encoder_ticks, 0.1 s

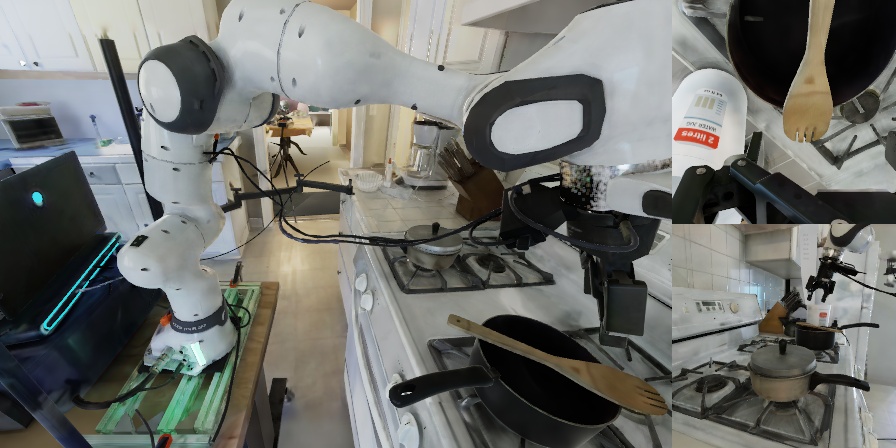R joints -9 14 -14 -89 5 122 9, 673 -260 226, 29 -12 -95, 50 87 5, 83. Camera 322 -503 496, 2 88 -48, 100 -2 1
1945,2210,1889,1031,2104,3437,2149,83

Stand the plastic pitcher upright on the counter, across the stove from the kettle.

1931,2165,1877,958,2100,3566,2066,83
